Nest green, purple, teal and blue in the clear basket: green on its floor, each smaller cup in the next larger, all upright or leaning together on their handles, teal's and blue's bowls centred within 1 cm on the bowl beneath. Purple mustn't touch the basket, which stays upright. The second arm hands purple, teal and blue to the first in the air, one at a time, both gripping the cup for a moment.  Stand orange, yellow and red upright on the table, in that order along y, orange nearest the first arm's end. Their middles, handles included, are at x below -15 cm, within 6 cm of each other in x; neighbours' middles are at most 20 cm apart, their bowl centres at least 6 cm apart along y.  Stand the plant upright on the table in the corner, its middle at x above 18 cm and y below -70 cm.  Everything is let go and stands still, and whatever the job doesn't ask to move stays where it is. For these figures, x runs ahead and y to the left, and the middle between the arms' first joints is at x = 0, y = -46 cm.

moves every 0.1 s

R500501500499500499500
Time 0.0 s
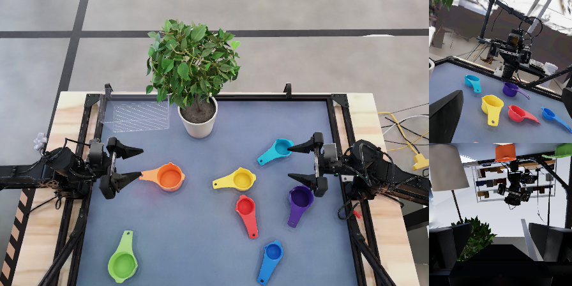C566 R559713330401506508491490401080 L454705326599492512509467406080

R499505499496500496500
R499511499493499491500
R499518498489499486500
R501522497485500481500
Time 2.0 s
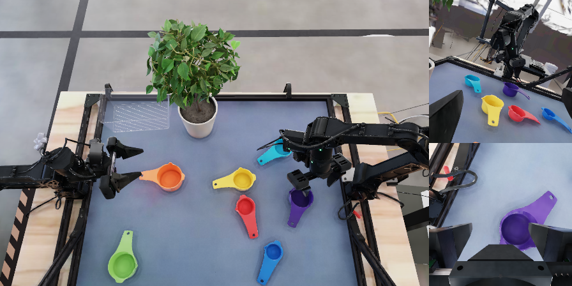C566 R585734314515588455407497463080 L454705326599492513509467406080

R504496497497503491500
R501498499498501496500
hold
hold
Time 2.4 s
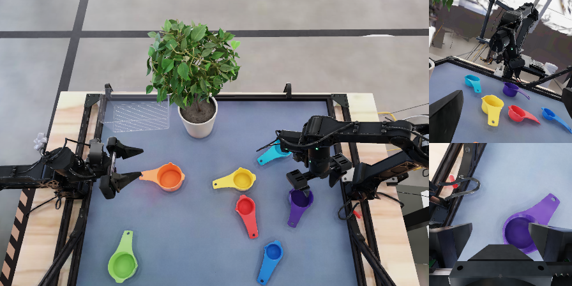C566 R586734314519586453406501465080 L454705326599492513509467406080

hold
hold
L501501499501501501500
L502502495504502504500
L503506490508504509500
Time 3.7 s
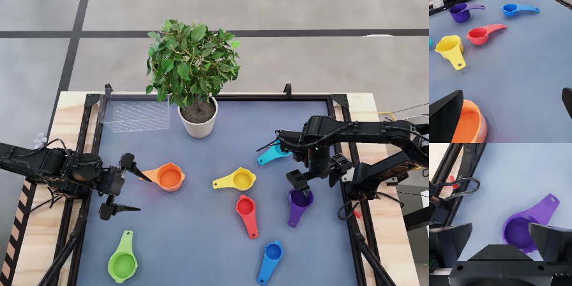C566 R586733314519586453406501465080 L455721304581555478461521410080

L489524466524533523500
L486523467522534522500
L484521469520534521500
L483520471518534519500
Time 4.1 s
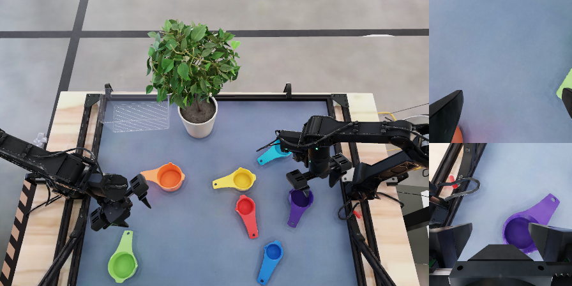C566 R586733314519586453406501465080 L449731292545584469419524447080

L482517474515533518500
L482515477512531516500
L482512480509528515500
L484510484507524513500
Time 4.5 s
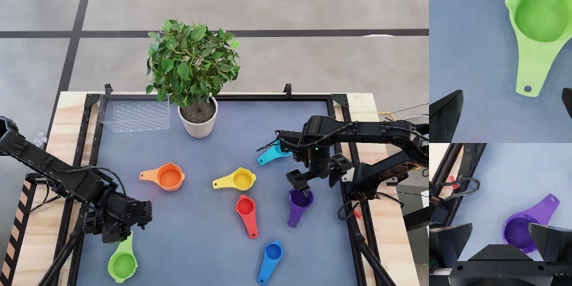C566 R586733314519586453406501465080 L442736284511595471401508488080

L487507487506520511500
L491506491504514508500
L494503495502508504500
L498502498501503502500
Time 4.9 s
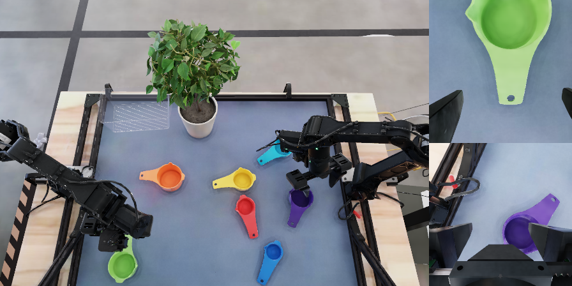C566 R586733314519586453406501465080 L438738281497597474400499505080

hold
hold
hold
hold
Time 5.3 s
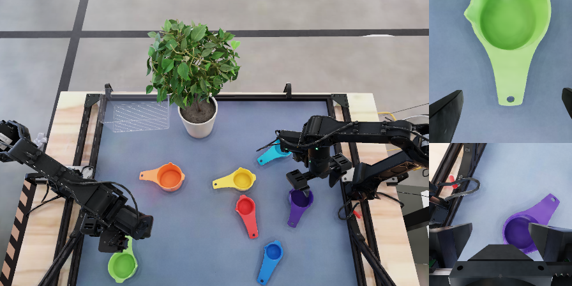C566 R586733314519586453406501465080 L438738281497597475400498505080

R500506500500500500460 L499504500500500500468
R500512500500500501460 L500507500499500500468
R501516500500500500465 L499509500500500501479
R501514499500500500485 L500508499
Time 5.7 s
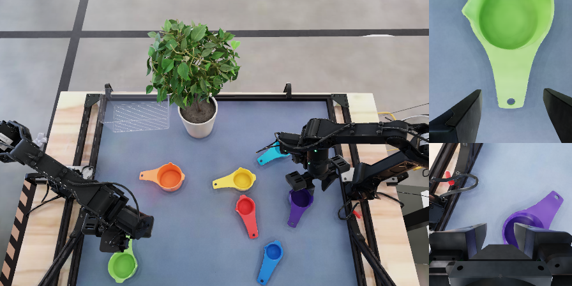C566 R586738314518586453406501465036 L438740281496597474400498506049

R501513499500500499495 L499509499
R500514500 L500510500
R500515500 L500510500
R501511500 L500507500
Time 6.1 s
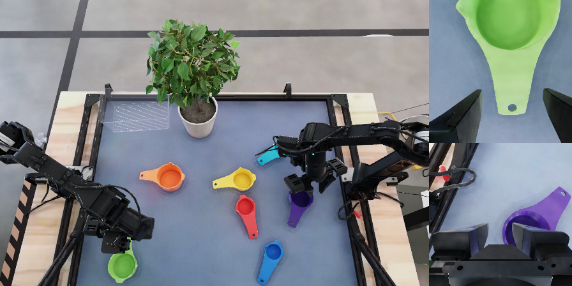C566 R586743313519586453406501465034 L438744280496597474400498506049

R501510500 L499507501
R500513500 L500508501
R500512499 L500508500
R501512500 L500509500
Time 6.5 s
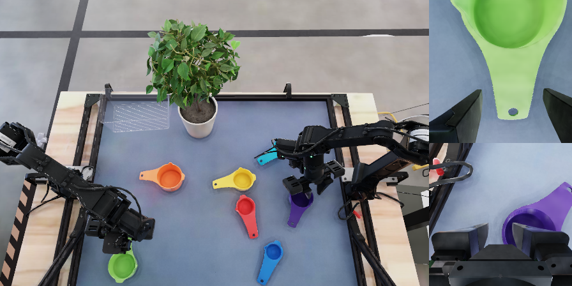C566 R586748313519586453406501465034 L438747281496597474400498506049

R501513500 L500510500
R501509500500500500467 L499507500500500500460
R500503500500500500467 L500502500499500500460
R501500500500500500480 L500500500500500500464
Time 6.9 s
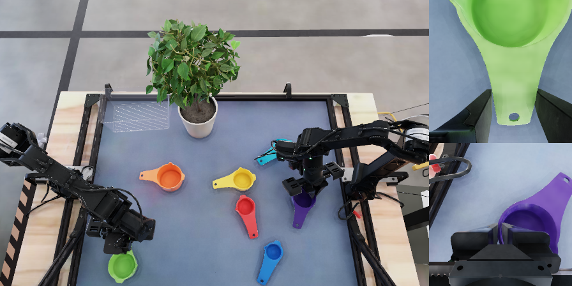C566 R586750313519586453406501465004 L438749281496597474400498506033

L500500501500500500468
L500500500500500500468
L500500500500500500468
R499494500 L500494500
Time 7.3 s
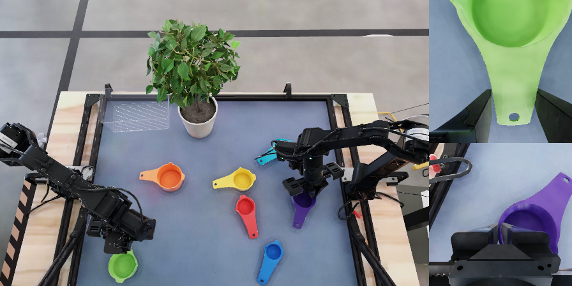C566 R586750313519586453406501465004 L438749281496597474400498506033

R500488500 L499488500
R500488500 L501487500
R500488500 L500487500
R500486500 L500486500
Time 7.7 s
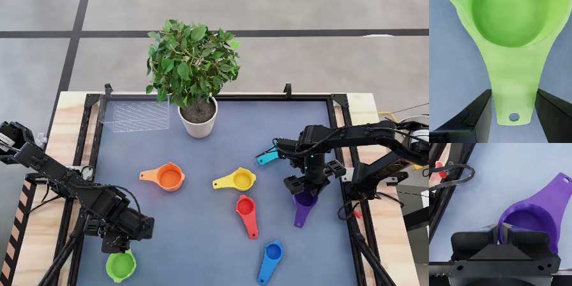C566 R586745313519586453406501465004 L438744281496597474400498506033

R499485500 L500484500
R500485500 L501484500
R500485500 L501485500
R500485500 L500485499
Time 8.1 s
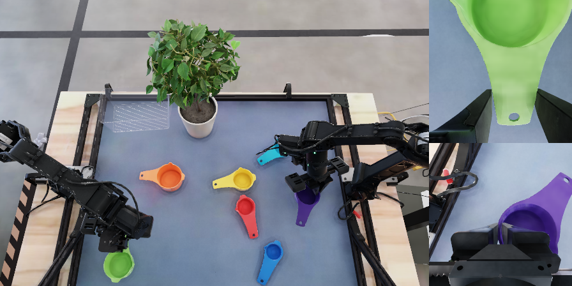C566 R586739313519586453406501465004 L438738281496597474400498506033

R500485500 L500484499
R499485500 L500484500
R499485500 L500485500
R500488500 L500488500
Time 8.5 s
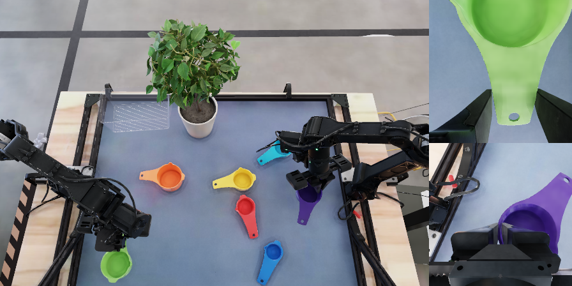C566 R586734313519586453406501465004 L438732281496597474400498506033

R500494500 L501494500
hold
hold
hold
L501499503500499500490
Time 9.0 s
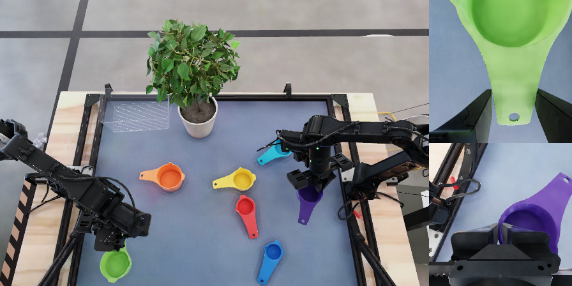C566 R586733313519586453406501465004 L438731281496597474400498506033

L504497510500495500490
L507494521500491500490
L509491531500488500490
L508490539500485499490
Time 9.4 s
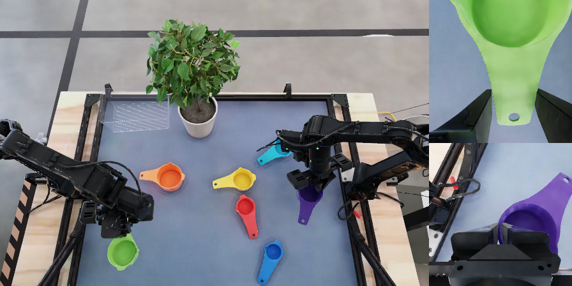C566 R586733313519586453406501465004 L441728290500596474400498492033

L505488545500482499490
L500488549500480500490
L495488550500479500490
L491488549501478500490
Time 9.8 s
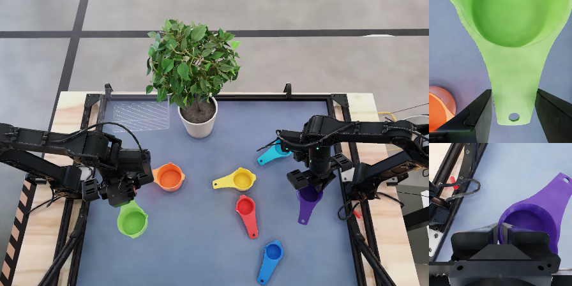C566 R586733313519586453406501465004 L441723309508596475406498465033

L486489545501478500490
L482490540500479500490
L480491535500481500490
L480493528500483500490
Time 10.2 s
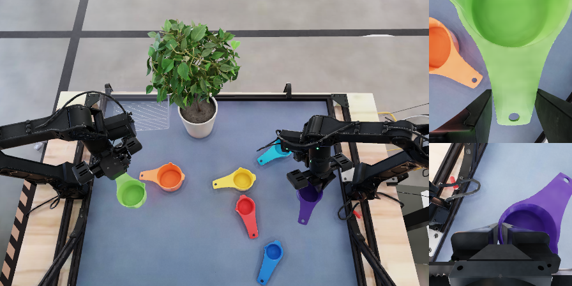C566 R586733313519586453406501465004 L434719324514596478420498440033

L483494520500486500490
L487495514501490500490
L492497508500494500490
L497499503
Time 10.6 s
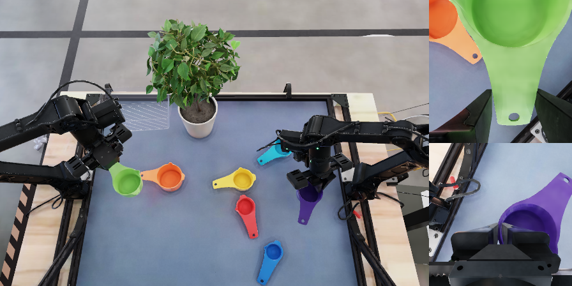C566 R586733313519586453406501465004 L430718328517597480428498430033

hold
hold
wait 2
L502499504500498500490
L507496515501493500490
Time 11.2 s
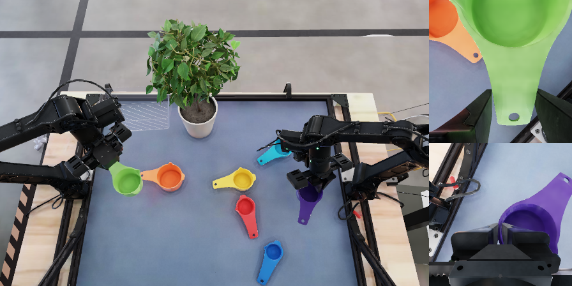C566 R586733313519586453406501465004 L430717329517596480430498429033

L513493531501485500490
L516492547500479500490
L515493561500474500490
L509494572500471500490
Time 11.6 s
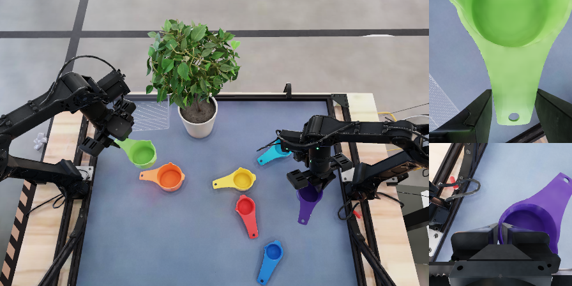C566 R586733313519586453406501465004 L436715349522597487454498411033

L500497579500470500490
L490501582500471501490
L482505578500472501490
L477506567500476500490
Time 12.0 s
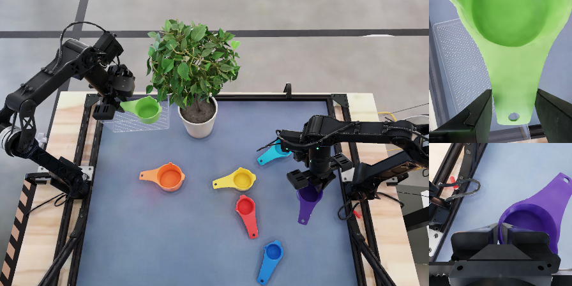C566 R586733313519586453406501465004 L432716380525597496492498400033

L477506551500482500490
L484504531500489500490
L494503512500495500490
L499500502
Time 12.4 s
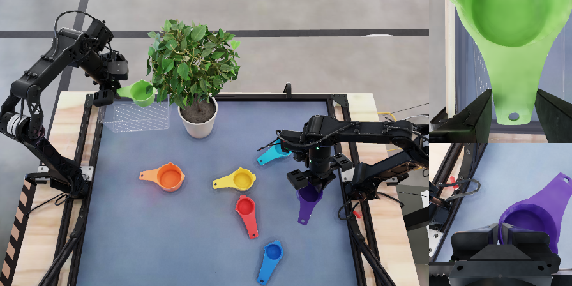C566 R586733313519586453406501465004 L428718391525597500506498400033

hold
hold
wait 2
L500507500
L500513500
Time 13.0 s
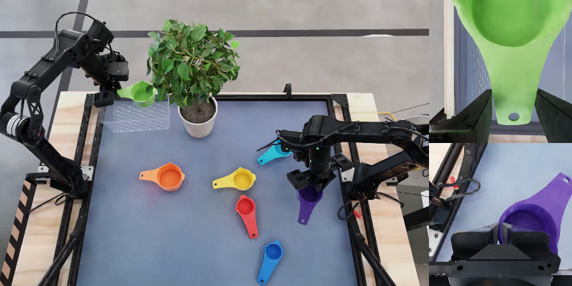C566 R586733313519586453406501465004 L428720390525597499506498400033

L500515500
L500514501
L500515501
L500511501
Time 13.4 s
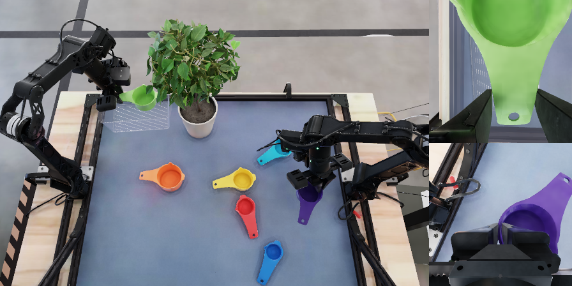C566 R586733313519586453406501465004 L428725391525597500506498400033

L500511500
L500513500
L500515500
L500515500
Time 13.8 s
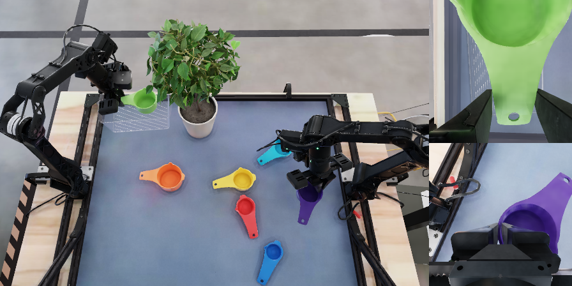C566 R586733313519586453406501465004 L427730391525597500506498400033

L500512500
L500512500
L500514500
L501516500
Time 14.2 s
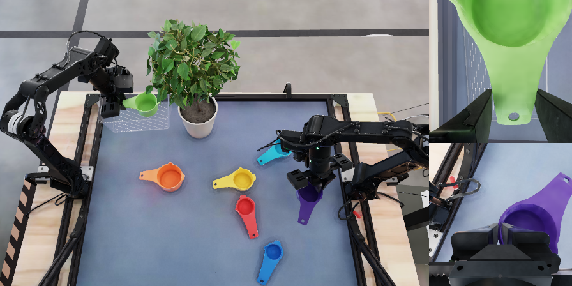C566 R586733313519586453406501465004 L427736390525597500506498400033

L501513500
L500513500
L500514501
L500514500
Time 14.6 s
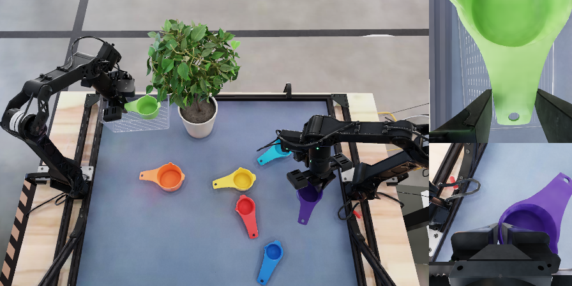C566 R586733313519586453406501465004 L428741390525597500506498400033

L500514500
L500514500
L500513500
L500510500
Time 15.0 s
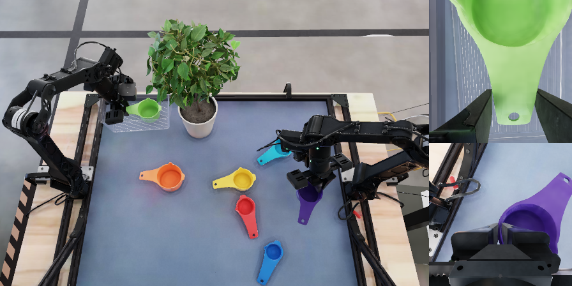C566 R586733313519586453406501465004 L428746390525597500506498400033

L500505500500500500514
L499502500500500500512
L500501499500500500510
hold
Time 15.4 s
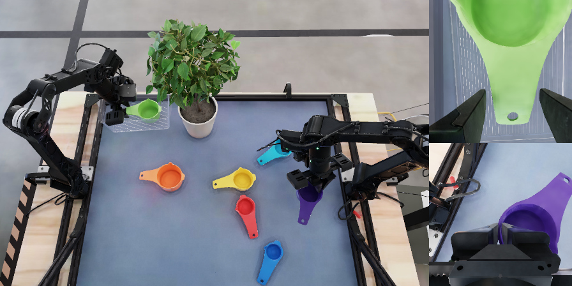C566 R586733313519586453406501465004 L428747390525597500506498400043

hold
hold
L499494500
L500488500
L500486500
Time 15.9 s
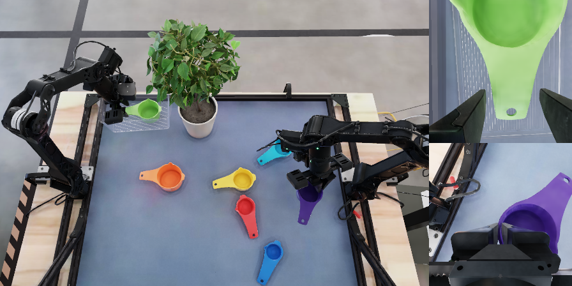C566 R586733313519586453406501465004 L427744390525597500506498400043

L500486500
L500485500
L500484500
L500484500
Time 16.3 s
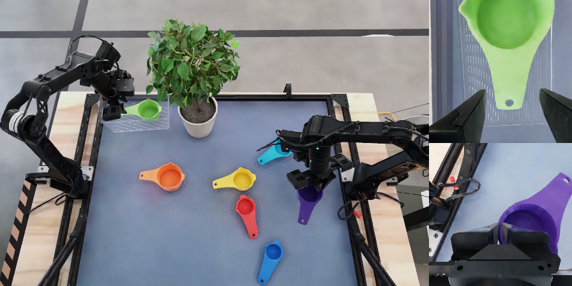C566 R586733313519586453406501465004 L427738390525597500506498400043

L501487500
L501487500500500500505
L500486500500500500505
L500484500
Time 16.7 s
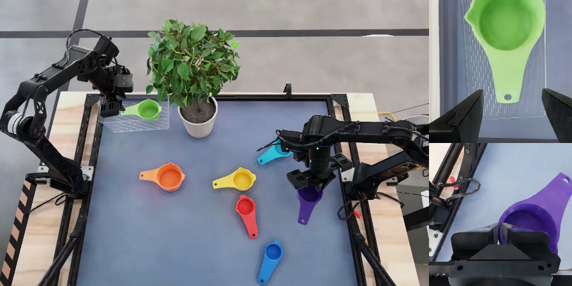C566 R586733313519586453406501465004 L427733390525597500506498400047

L500484500
L501485500
L500485500
L500489500
